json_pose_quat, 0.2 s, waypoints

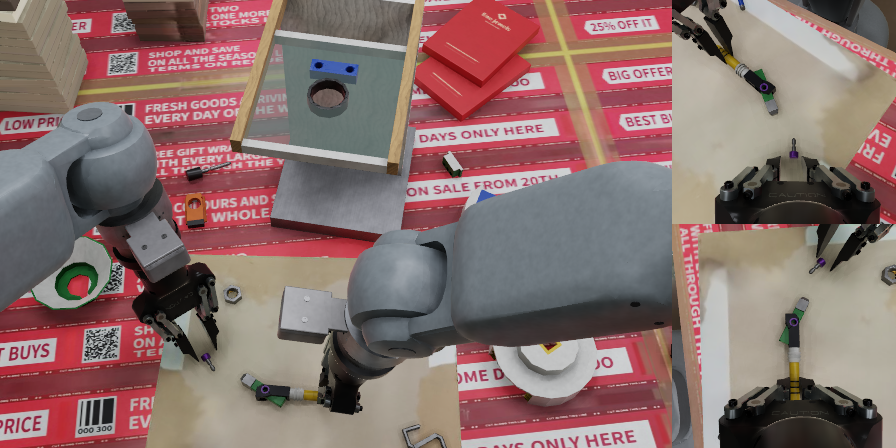R 390 11 11, 6 24 -97, 98 -21 1, 11. L 462 145 12, -29 -17 -94, -49 87 0, 24. Camera 126 24 840, 51 -6 -86, -11 -99 0
{"right": {"position": [0.390, 0.011, 0.011], "rotation": [0.075, -0.771, -0.625, -0.097], "gripper": 0.011}, "left": {"position": [0.462, 0.145, 0.012], "rotation": [0.163, 0.251, -0.953, 0.044], "gripper": 0.024}}

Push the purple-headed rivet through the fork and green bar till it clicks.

{"right": {"position": [0.390, 0.010, 0.011], "gripper": 0.000}, "left": {"position": [0.459, 0.145, 0.008], "rotation": [0.165, 0.249, -0.953, 0.041]}}
